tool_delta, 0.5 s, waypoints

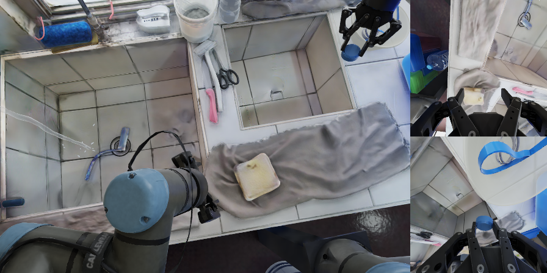R 393 654 396, -11 88 -47, 91 -10 -40, 44. L 5 642 42, 28 95 13, -43 0 90, 88. Camera 1048, 0 97 23, 100 0 0

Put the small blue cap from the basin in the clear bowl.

R578566429501497478459 L500500500500500500500
